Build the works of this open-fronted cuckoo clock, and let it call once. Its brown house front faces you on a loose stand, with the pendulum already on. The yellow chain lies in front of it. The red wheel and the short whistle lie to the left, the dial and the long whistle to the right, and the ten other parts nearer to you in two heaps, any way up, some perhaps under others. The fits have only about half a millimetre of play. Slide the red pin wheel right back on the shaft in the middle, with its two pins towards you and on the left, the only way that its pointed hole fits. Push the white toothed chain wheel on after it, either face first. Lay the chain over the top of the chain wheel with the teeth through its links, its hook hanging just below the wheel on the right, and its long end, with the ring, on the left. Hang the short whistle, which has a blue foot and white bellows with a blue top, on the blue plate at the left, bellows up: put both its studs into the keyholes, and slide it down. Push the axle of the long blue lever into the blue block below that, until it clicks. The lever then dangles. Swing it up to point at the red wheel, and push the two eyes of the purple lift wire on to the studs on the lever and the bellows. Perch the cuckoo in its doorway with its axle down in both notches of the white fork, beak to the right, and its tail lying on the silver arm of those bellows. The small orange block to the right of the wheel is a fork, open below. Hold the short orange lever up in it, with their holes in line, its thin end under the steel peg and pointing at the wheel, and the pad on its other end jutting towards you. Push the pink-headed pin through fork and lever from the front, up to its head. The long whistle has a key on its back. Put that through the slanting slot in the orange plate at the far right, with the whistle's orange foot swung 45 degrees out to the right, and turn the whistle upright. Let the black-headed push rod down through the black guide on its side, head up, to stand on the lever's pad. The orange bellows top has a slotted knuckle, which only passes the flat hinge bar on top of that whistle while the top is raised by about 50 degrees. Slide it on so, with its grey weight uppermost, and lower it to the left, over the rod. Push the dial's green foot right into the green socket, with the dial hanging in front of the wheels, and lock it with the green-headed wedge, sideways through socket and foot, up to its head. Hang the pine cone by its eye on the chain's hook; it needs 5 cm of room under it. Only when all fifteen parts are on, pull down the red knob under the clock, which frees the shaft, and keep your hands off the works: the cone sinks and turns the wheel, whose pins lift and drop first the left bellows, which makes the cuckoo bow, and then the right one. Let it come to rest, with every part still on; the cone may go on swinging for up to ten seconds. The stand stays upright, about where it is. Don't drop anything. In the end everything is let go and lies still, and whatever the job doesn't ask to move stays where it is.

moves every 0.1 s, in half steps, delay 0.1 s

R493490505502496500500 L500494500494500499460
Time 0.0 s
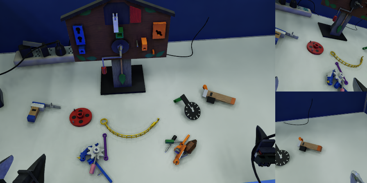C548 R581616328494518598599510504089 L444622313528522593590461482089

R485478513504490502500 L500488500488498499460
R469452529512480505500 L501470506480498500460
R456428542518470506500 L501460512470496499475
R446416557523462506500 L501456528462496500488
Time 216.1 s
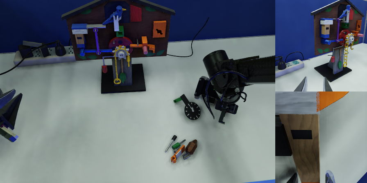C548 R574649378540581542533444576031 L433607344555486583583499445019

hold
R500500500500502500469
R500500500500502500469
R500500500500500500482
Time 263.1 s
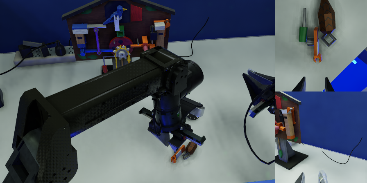C548 R571606362441490580580500560016 L525637328519597485573476436022

L498500496
hold
hold
hold
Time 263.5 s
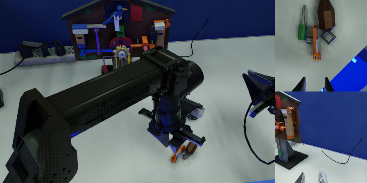C548 R571606362441490580580500560016 L524637327518597484573476436022

L502508498
L506518499
L510534499500502498500
L512540499
L512536501
L510528501500502498500
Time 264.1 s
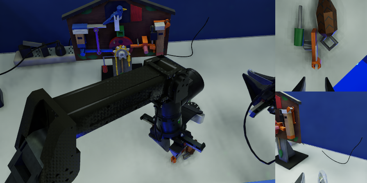C548 R571606362441490580580500560016 L526644327518597484572476435022

L508522501
L506520499
L506518499
L506514499
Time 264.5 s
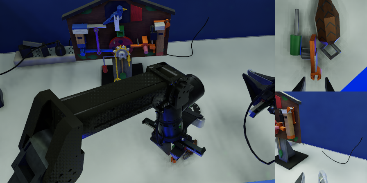C548 R571606362441490580580500560016 L527647327518597484572476435022

L504512498
L504514496
L504512496
L504508498
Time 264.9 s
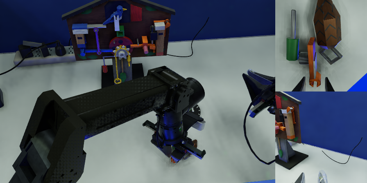C548 R571606362441490580580500560016 L527649326518597484572476434022

L502506500
L502506500
L502504500
hold
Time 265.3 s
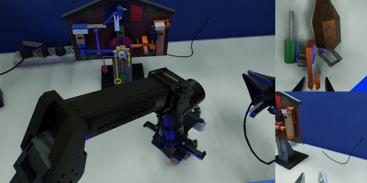C548 R571606362441490580580500560016 L527650326518597484572476434022

hold
hold
L500500500498500500477
L500500498498500500477
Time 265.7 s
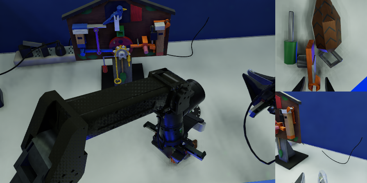C548 R571606362441490580580500560016 L527650326518597484572476434013

L500500498498500500488
L500500498500500500488
L500500500500500500488
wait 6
R500498500500500500509 L500496500
R500500500500500500509 L500494500
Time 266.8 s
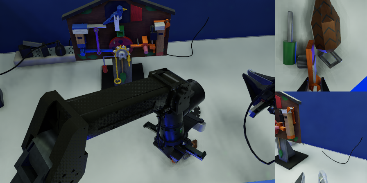C548 R571606362441490580580500560019 L527650326518597484572476435013

R500500500500500500505 L500480500
L502468500
L502452500500502498490
L502442502500502496490
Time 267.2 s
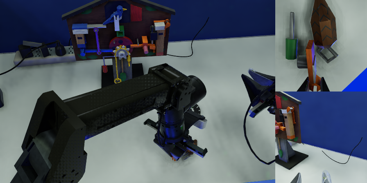C548 R571606362441490580580500560024 L528645327519597484571475435013

L509450515505510488490
L513460527510520479490
L517480548519530468490
L526492563529538457490
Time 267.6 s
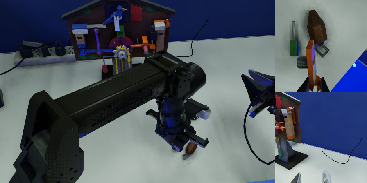C548 R571606362441490580580500560024 L529640331527595485562471427013

L529496571537542453490
L527496573543544452490
L521486568549544455490
L517480568553544455490
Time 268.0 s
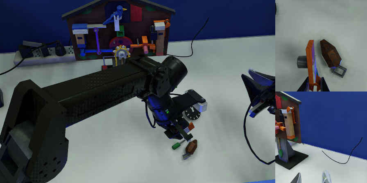C548 R571606362441490580580500560024 L530643342550587495534475409013

L512472562556542459490
L506470559560540462490
L501464552564538466490
L495460548566538466490
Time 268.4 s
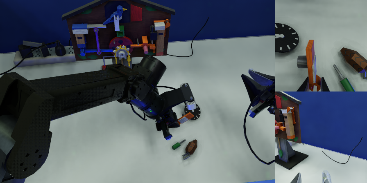C548 R571606362441490580580500560024 L529643351567574507508502400013

R488506503498494496500 L490456541567536471490
R477512508499490490500 L484454537569534473490
R450526513498480478500 L481450528573532475490
R430540515499472468500 L478448522575530477490
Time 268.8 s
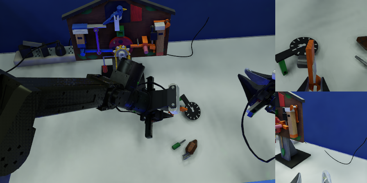C548 R567607364435493576576496564024 L524640357580558517491539408013

R409548505502460460500 L472446515574528479490
R396550495504452458500 L469444511576526482490
R391544481508446461500 L467444505578522486490
R393540469512444463500 L466444497578520488490
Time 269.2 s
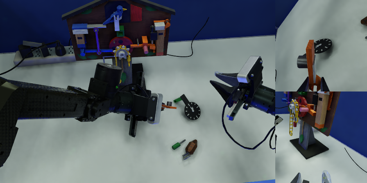C548 R547614364416510553550478583024 L516635359588541525484574435013

R394530453515442469500 L463444490579520490490
R397522441517440476500 L459446486579518492490
R403510428520436482500 L458446478579516494490
R408500418521436488500 L459446472581514494490
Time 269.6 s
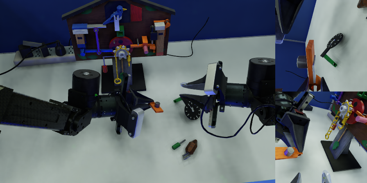C548 R527617355404521520511462592024 L508630356592525530482595476013

R420492416519440494500 L459448468581514496490
R434486419516446500500 L457450464581512498490
R456488437510460503500 L462454460574508499490
R472490455506472503500 L466458460568506499490
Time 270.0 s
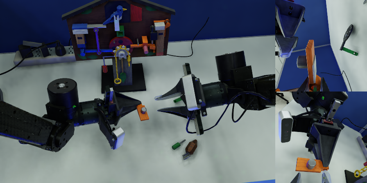C548 R514614342403522490480452585024 L500624350595511531482596521013

R488494475504486502500 L475466471552504499490
R497496486500494502500 L482472480540502500490
R501496494 L491480489524502500490
R501494494 L496486496512500499490
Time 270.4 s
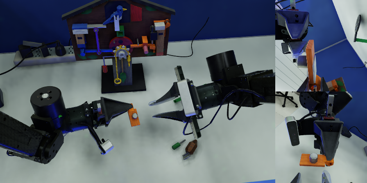C548 R512614340404523485476451583024 L496620346595504530482588543013

R501496494 L498488500506500499490
R501496494 L498490500
R500496496 L500490500
R500496496 L500488500
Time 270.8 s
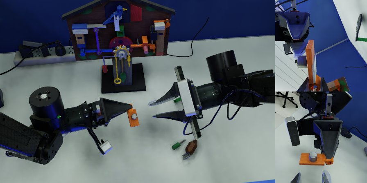C548 R512614340404522485475451584024 L496620346595504530483588544013

L500492502
L500496500
hold
hold
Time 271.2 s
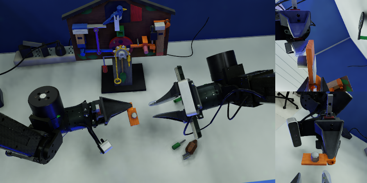C548 R512613339404522484475451584024 L496619346595503530483587546013

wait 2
R492502499500498502500
R484504500
R472508499498498504500
R466512497496498504500
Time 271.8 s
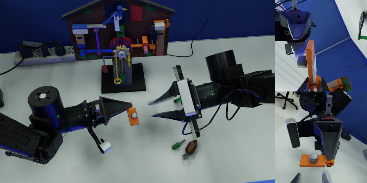C548 R510613339403520483475450583024 L496619346595503530483587546013

R472510501
R478508504496500500500
R479510504
R479510504
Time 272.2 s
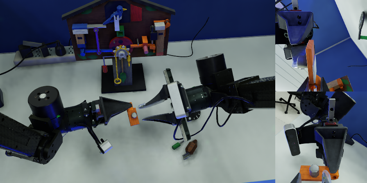C548 R505615338404518480474452584024 L496619346595503530483587546013

R485506507500504500500
R485506505
R483510504
R487510505
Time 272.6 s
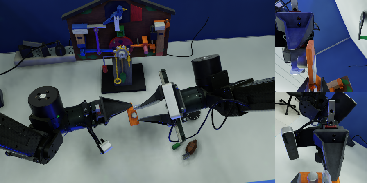C548 R503615338403517480474452584024 L496619346595503530483587546013

R489508505
R491508505
R493508505
R495508508
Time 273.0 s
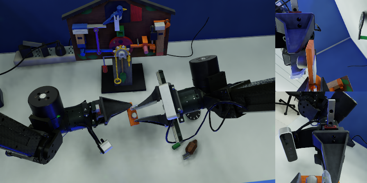C548 R501615338404517480474452584024 L496619346595503530483587546013

R497508508
R497508506
R497506506
R497506506
R500506504
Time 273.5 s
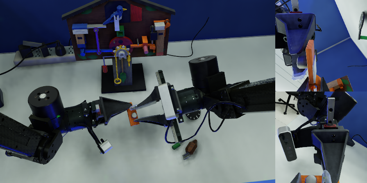C548 R501615338403518481475452584024 L496619346595503530483587546013

R500504502
hold
hold
R500500502500500500477
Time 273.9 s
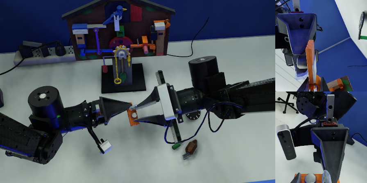C548 R501616338403518482475452584024 L496619346595503530483587546013

R500500500500500500477
R500500500500500500489
R500498502500500500489
R500498500500500500489
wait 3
L500500500500500500514
L500500500500500500509
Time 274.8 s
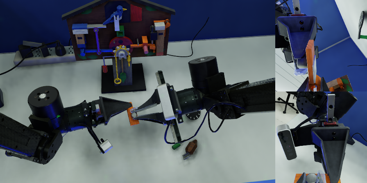C548 R501616338403518482475452584012 L496619346595503531483587546014

L500500500500500500506
hold
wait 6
L492500499
L486500497
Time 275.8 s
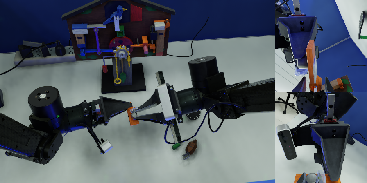C548 R501616338403518482475453584012 L496619346595503530483587546022

L477500492
L471500491
L473500489
L477498492
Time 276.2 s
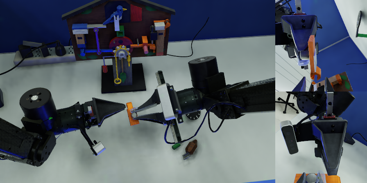C548 R501616338403518482475453584012 L491619345595503531482587546022

L489498493
L490500495
L488500495
L487500493
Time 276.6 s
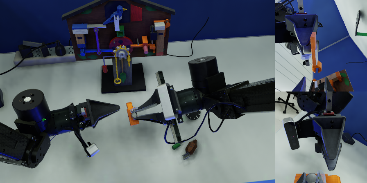C548 R501616338403518482475453584012 L488619344595503530483587546022

L484500494
L484500494
L492500495
hold
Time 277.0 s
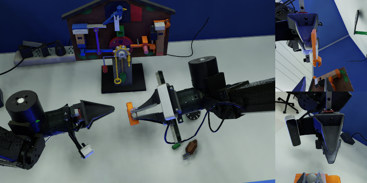C548 R501616338403518482475453584012 L485619343595503531483587546022

hold
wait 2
R497500506496504498490 L494500501492498497500
R495498512492510495490 L485498505484496494500
R491494525483524488490 L469496513469490489500
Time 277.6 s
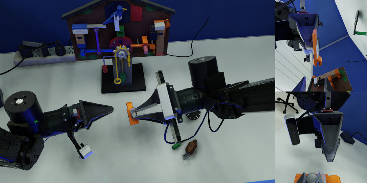C548 R501616339403519483476455586012 L485619343595502531484589542022

R490488537476534483490 L456494518457484484500
R491482547467544485490 L446492521446480476500
R493482554461552486490 L441492522439476470500
R499478554459558490490 L437490522437476465500
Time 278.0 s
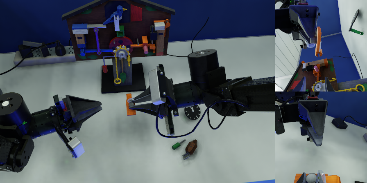C548 R499613346404528504496473596012 L475618345591501541494599511022

R503472555458560494490 L436490520437478464500
R509466553460560500490 L436488516440478460500
R513464554461560506490 L436488514442478458500
R517462554465560512490 L437488512444478454500
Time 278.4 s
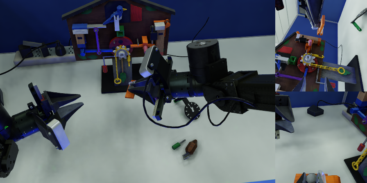C548 R499606355411534531532497595012 L464615347584499554518595474022

R521460554466562515490 L435488511445478452500
R524458557470562521490 L435488507447480450500
R526456559471560525490 L435488505449480449500
R528454559475558532490 L438488502451482445500
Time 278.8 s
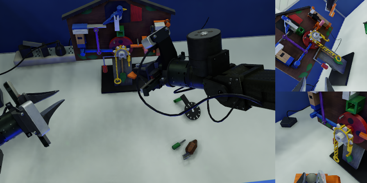C548 R503599364424534556564519575012 L453613347575495566549571450022

R532450560478558536490 L438486500454482443500
R537446556482558538490 L436484498456482441500
R537442554486558543490 L436484496458482439500
R539440548487556545490 L442486494464484442500
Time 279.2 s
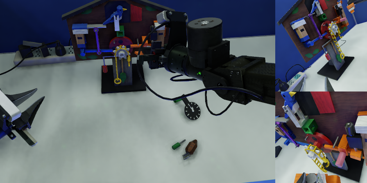C548 R509592374442529576579543543012 L441610346564490576574533441022

R542438544491554547490 L448486493467486446500
R542442538493550550490 L462488494478490460500
R543444536495548550490 L472492497485492470500
R534452538498538540490 L484498500491496485500
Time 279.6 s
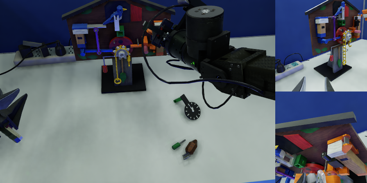C548 R516583380462521590572568515012 L435607345556487581582502443022

R526462539501528532490 L490498503497496494500
R514484538500516518490 L496500504
R508492537501510508490 L496500504
R505494531502506502490 L494502503
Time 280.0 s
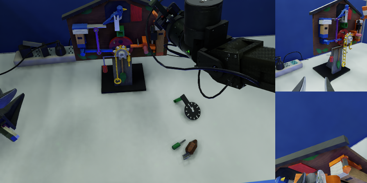C548 R518578386470517594563577507012 L434607344556486582583499444022

R504498524 L494502503
R502500518 L496500502
R503502512
R503500508
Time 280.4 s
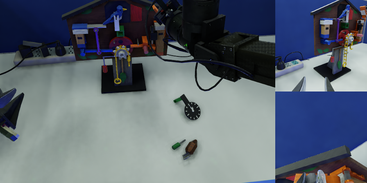C548 R518578389471517594563577506012 L434607345555486582583499444022

R503498506
R503500506
R502500504
R502500504
R502498504
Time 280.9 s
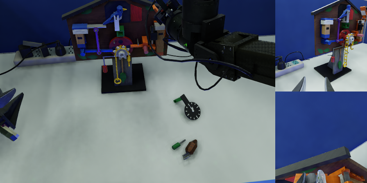C548 R518578389471517594563577506012 L433607345555486583583499445022

R502498504
hold
hold
hold
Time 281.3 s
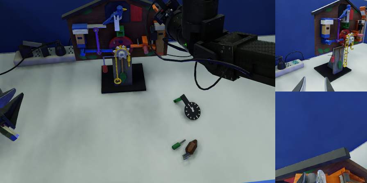C548 R518578390471516594563577506012 L433607345555486583583499445022

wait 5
R502502502
R502502504
R502504504
R502504504
